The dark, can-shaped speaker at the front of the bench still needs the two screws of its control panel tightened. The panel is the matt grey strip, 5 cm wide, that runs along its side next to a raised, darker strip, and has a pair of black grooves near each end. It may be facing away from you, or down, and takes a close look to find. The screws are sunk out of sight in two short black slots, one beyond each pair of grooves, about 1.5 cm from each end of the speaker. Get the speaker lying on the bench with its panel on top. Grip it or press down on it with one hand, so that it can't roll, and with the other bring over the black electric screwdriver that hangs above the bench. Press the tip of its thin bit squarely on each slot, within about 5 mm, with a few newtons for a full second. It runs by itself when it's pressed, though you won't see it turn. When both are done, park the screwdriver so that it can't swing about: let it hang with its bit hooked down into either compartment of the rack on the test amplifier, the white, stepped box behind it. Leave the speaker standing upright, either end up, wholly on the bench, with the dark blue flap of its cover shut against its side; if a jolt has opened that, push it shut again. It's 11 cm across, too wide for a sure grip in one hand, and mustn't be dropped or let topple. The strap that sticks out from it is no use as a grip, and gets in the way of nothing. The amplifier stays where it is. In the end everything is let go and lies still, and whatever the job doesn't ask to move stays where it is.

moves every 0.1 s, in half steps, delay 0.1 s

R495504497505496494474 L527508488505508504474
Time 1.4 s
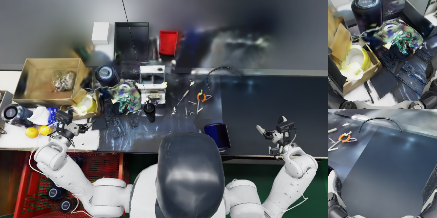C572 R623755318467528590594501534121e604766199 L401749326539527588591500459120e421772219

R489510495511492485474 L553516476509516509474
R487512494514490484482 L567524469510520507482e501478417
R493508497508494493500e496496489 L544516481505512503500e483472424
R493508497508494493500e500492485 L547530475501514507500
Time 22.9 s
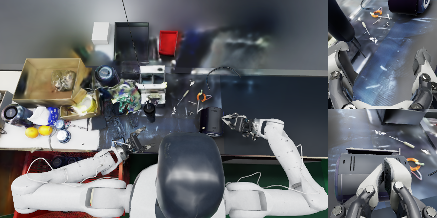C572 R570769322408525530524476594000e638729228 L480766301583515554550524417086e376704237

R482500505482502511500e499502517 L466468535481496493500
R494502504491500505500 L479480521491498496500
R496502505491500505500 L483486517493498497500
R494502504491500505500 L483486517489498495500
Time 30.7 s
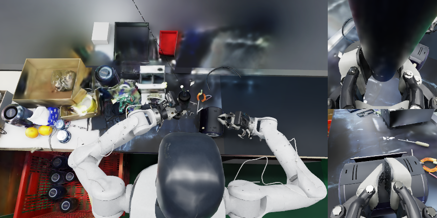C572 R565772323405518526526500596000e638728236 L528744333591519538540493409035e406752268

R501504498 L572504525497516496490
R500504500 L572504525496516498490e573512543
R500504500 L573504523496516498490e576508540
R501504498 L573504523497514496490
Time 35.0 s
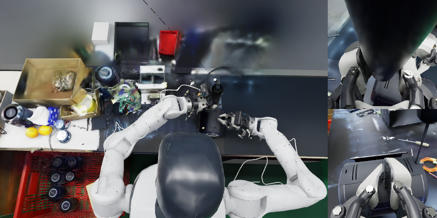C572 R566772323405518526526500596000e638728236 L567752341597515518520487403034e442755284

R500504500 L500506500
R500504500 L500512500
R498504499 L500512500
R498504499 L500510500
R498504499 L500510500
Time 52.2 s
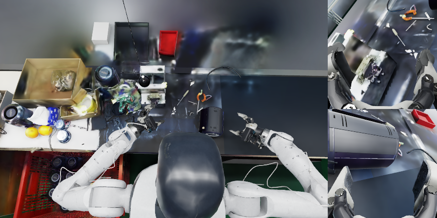C572 R586775320418524551536452580094e641708227 L492765331576512564550553432094e392752231

R498506495525498481500 L549516481524518520500
R498506495525498479500 L549518490526518521500
R497508496525498479500 L553516491526520521500
R494508495525498481500 L554516494525520523500
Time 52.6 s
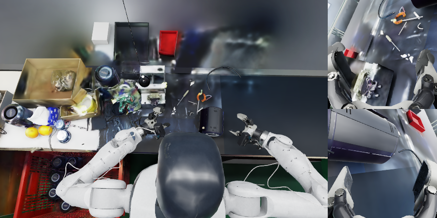C572 R587777320422527556526432569095e641706226 L503770327582514556530571437094e395755236

R494508495525500481500 L554516497526518521500
R494508495525500479500 L554516497526518521500e528520535
R494508495525498479500 L554518494526518521500
R494508495525498479500 L554514494526518521500
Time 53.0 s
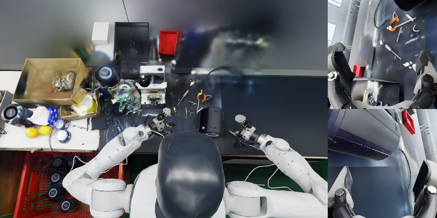C572 R586779319426528561514417554095e640704226 L513773326586518548510586449094e399758243

R494510495527498480500 L554516494527520522500
R492510494526498481500 L555514495527520522500
R492510494525498481500 L553518496525520523500
R491510496525498481500 L554516494526520521500
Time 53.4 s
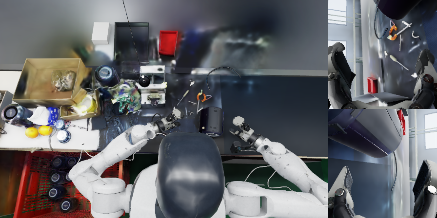C572 R586782319430527566499407537095e640704226 L524777326588524541490594467094e404760252

R491510496525500481500 L553516496527518522500
R491510496524500482500 L551516495526518521500
R492506494520498485500 L544512496520516518500
R493506497515498487500 L532510497516512514500
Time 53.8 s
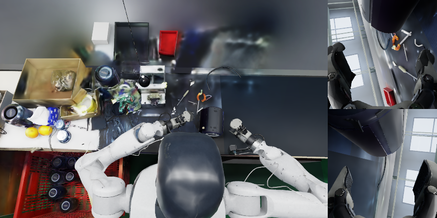C572 R585784318433525570484403519095e641706226 L533780325589530535473595486094e409760260

R494502499507500494500 L520504496510506507500
R494500499506500496500 L515506496508506506500
R496502498509500495500 L517508497507506508500
R496502498509500495500 L519506498507506508500
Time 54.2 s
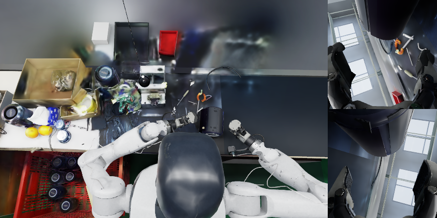C572 R585784318435524572478403512095e641706226 L537782325589533533467594495094e412760264

R496504498506500496500 L517504497508506506500
R497502501506500496500 L512506497506506505500
R496502500507500494500 L512506497506506505500
R497502501507500494500 L514504498506506505500
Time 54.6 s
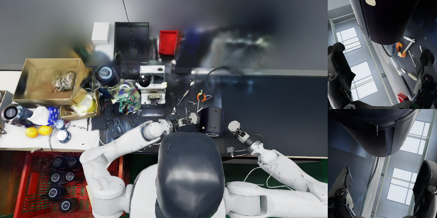C572 R584785317436522573475403508095e641707226 L540782324588535531463593500094e414759267

R496500498 L510502498505504504500
L505502498
hold
hold
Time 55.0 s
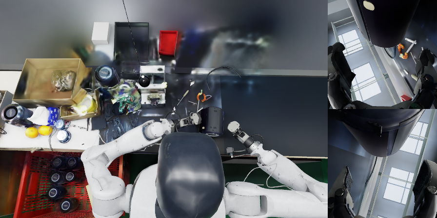C572 R584786317436522574473404505095e641708227 L542783324588536530461592504094e416759269

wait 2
R480504504 L520512496
R468508507 L536520495
R464506507 L540522490
R480502506 L525514494
R482502505 L520510496
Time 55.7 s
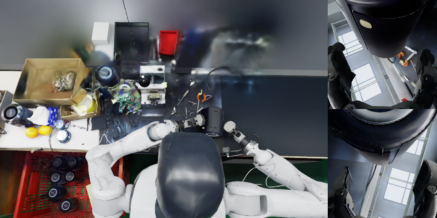C572 R579787318436522574473404505095e641711227 L548786323588537530460592504094e420761269

R482502505 L521508499
R482500505 L521508497
R487500505 L517506497e509496513
R489500504 L511506496e505494513
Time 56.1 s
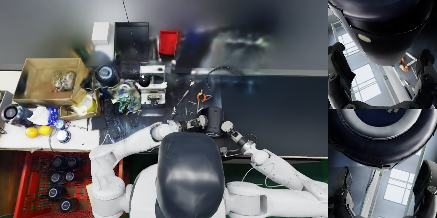C572 R576788318436522574473404505095e641713227 L551788323588537530460592504094e424762270

R489500504 L510504498
R489500504 L512504499
R489500506 L514504498
R489500504 L512504497
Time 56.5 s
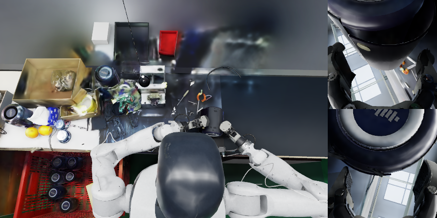C572 R574789319436522574473404505095e641714228 L553789323588537530460592504094e425761272

R494498504502498501475 L505502498500500500476
R496498503500498500475 L501500498500500500476
R500498504500500500483 L500500500500500500483
R499500502500500500486 L501500498500502500492
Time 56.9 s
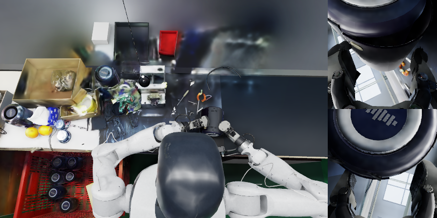C572 R573789319436521573473404505084e641715228 L554789323588537531460592504079e426762272

R499500502500500500486 L501500498500502500492
R499500502500500500486 L501498498500500500492
hold
hold
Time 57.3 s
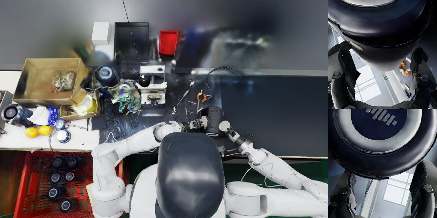C572 R573789319436521573473404505084e641714228 L554789323588537530460591504078e426761272

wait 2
R497476501494500499490 L504476497496500500490
R496452503488500501490 L504452497488500501490
R492442503479496503490 L508442497478498501493
R487448505471492504493 L511448496470496499493
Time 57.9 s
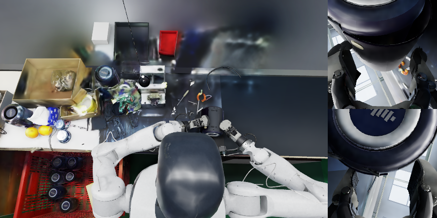C572 R574785319437528572473405514077e641709227 L554786322586542528457590497077e426761273

R487452505467490504494 L512452492465496499493
R485452504466490506494 L512452492463494498504
R485452504468490507504 L514452493463494498500
R483454503468488507500 L513452491463494498500e528496515
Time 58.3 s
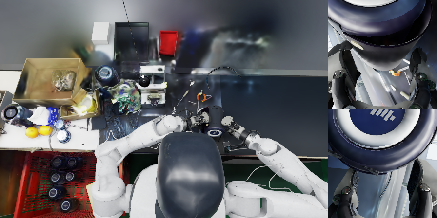C572 R575779319433545560475411538076e640700224 L554780322584551521455585471077e431761274

R483462503468488507500 L513462491462494496500e525492518
R482466505468490507500 L511468494465496495500
R482474505466490506500 L511474494462496496500
R481476507466490506500 L511476494460494495500
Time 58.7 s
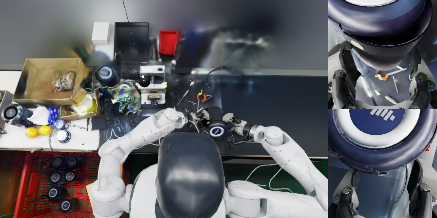C572 R575775319430556545474422557075e640700224 L554777320582556511456575450076e435761276

R481478507466492506500 L511476496462494496500
R480480506466492506500 L511478496465494495500
R478482505465490508500 L511480496464494497500
R480486506464492510500 L510482498462494496500e505476527
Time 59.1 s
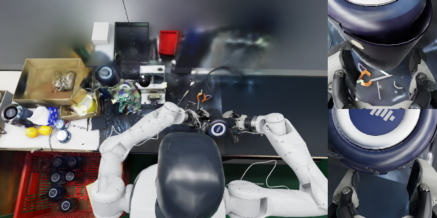C572 R575774319429567522470444577075e641714230 L554776319582557498460554426076e437758280

R479488508465492508500 L510484498465494495500e502476523
R476490504464490505500 L510490498463494494500
R477492498456488504500e483388607 L509494495461494493500
R479492497444488502500e466360634 L513496495462492491500
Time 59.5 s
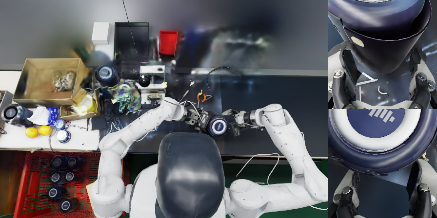C572 R575776321428569509469457585074e639720239 L553777318582555486464532413075e437755283

R485490495438486500500e450346649 L516490494465492490500e498480519
R493484492433486497500e435338657 L522484490466494488500e495472524
R500500500500500500500 L500500500500500500500
R500500500500500500500 L500500500500500500490
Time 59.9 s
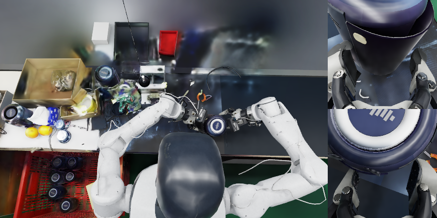C572 R573780321426567495466470589074e637714251 L552781318583551478467514407077e435752285

R495498487492496507500 L493496492
R491498496494496504500 L491498500496498500494
R495498497 L495496502500500500495
R496498498e501514498 L498494504499500497495
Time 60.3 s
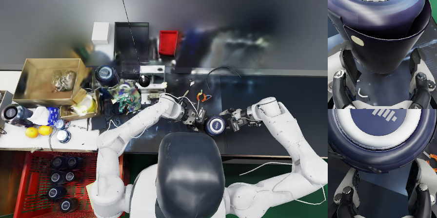C572 R573780320425566493466471589072e637713251 L551781317583551477467513406075e434752286

R496498498e501514498 L498494504499500497505e503506495
R496498498 L500494504
L503494504
L501494503
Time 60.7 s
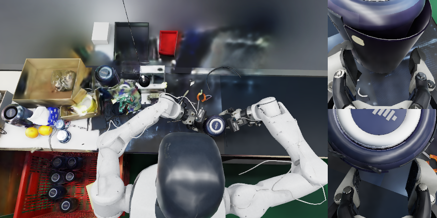C572 R572780320425566493466471589071e637714251 L551781317583551477467512407075e434752285

L501494503
R496500503494500499500 L501496507496498498500
R492500507490500498500 L499498511493498497500
R490500511488498497500 L499500513491500496500
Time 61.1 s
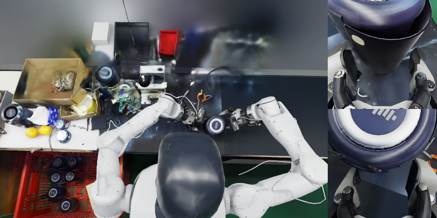C572 R572780321426566492466473590071e636713252 L550781317583550476467511406074e434752286

R492500512488498497500 L499498513491500496500e496472522
R492500512488498497500 L500498513491500496500e492464527
R489500510488498497500 L496502514490500498500
R489498510490498498500 L497504512490500498500
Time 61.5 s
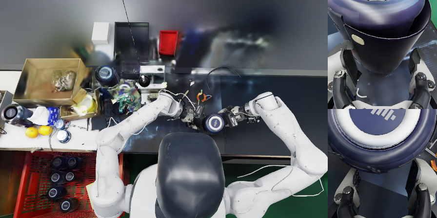C572 R572781323428567486465482592071e633707260 L550782319585546473467505406074e434748288

R489498510489498499500 L497504512491500496500
R490500511487500499500 L499504513491500496500e500474518
R488500512487500499500 L497504512490500498500e501472521
R488500512490498498500 L497504512492500498500
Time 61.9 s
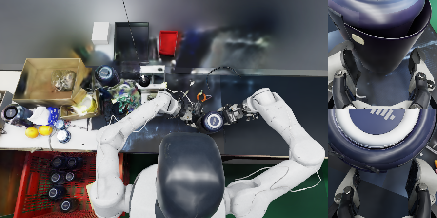C572 R571782324429568480465491593071e629703267 L549783321586542470467499406074e435745291

R488500512489498499500 L497504512490500498500
R490500507494500499500 L499502506495500497500
R490498502e488492512
R491496500e495496506
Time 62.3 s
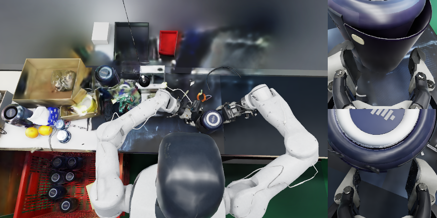C572 R570782326430568477465496594071e624700273 L548784323586539468467495406074e435741293

R491496500
R491498500
R491498500
R491498500
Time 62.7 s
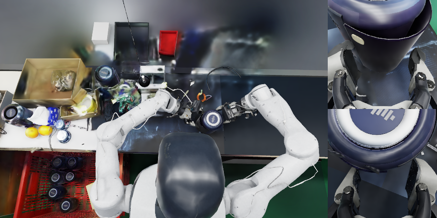C572 R570782326431568477465496594071e624699273 L548784323586539468467495406074e435741293

R491498500
R497498501498498504535 L496498500500500500532
R503498504498498504535 L488498501500500500532
R521496507500504500525 L471492506500492500523
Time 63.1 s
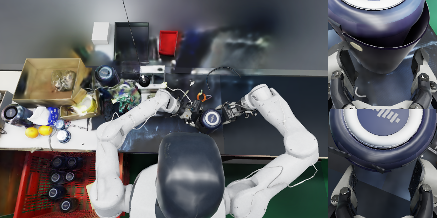C572 R570781326429567476465496593090e624699273 L548784323586539468467495406091e434741293

R532492508501510498507e498478495 L460488510500482500506e435474496
R541484510501516498500e501470487 L454486509499476502500e423470491
R543482511501516498500 L454490503500480504500
R537484511501514498500 L462488500501484503500
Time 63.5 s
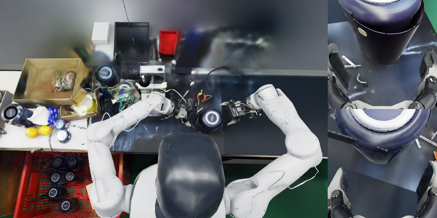C572 R575779327428567480470496595105e623696272 L543780325590538479479495402105e425737292

R522492506501508498500 L477496498499490502500
R517492506500506500500e492478503 L481496498500492500500
R518492504500508500500e487472505 L482496500500490500500
R522494506500508496500 L479496501499490502500
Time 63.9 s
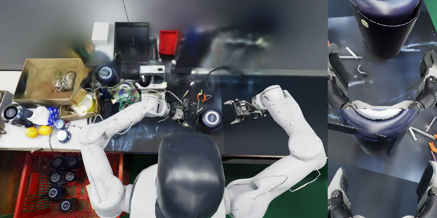C572 R580776329426566486478496598105e625693270 L538778326591539488489495401105e417736289

R516496503 L482498500499494502500
R512496503500504500500 L484498501500494500500
R514496504e485480508 L486498502500494500500
R514496504500506500500e481474513 L485498500499494502500
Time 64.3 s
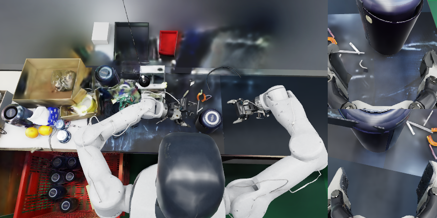C572 R583775329426566489482496598105e624690269 L535777327592539493495495400105e413736287

R514498502500506496500 L486498502499494502500
R508500502 L489500499
L494504499
Re488494512 L496504498
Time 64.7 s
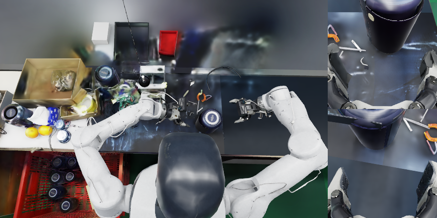C572 R585774330426567492485496599105e622687270 L533776327592539496498495400105e411735286

Re488494512 L496504500
L496504500
L496504500
L496504498
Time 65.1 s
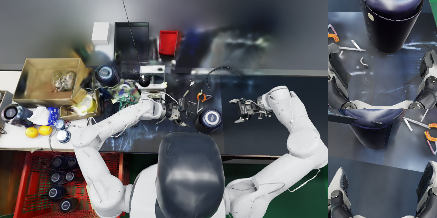C572 R585774330427567491485496599105e621686271 L533776327592539496498495400105e411735286

hold
hold
hold
hold
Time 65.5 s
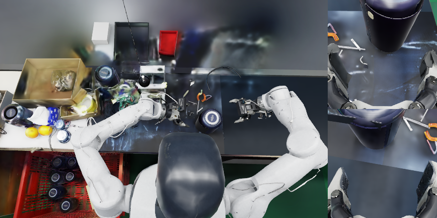C572 R585774330427567491485496599105e620686271 L533776327592539496498495400105e410735286

hold
hold
hold
hold
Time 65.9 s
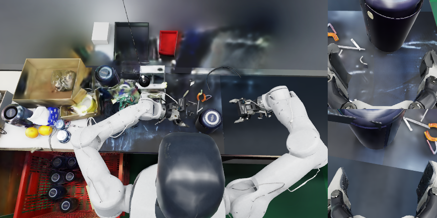C572 R585774330427567491485496599105e620686271 L533776327592539496498495400105e410735286

hold
hold
hold
hold
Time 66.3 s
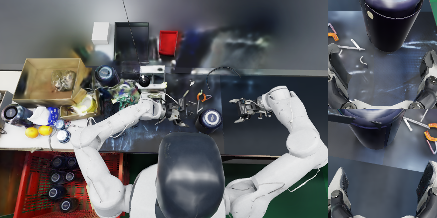C572 R585774330427567491485496599105e620686271 L533776327592539496498495400105e410735286

hold
hold
hold
hold
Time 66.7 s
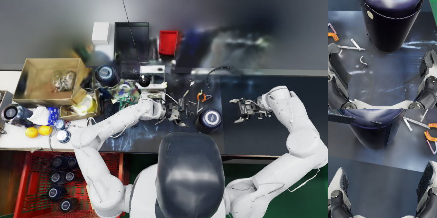C572 R585774330427567491485496599105e620686271 L533776327592539496498495400105e410735286

done
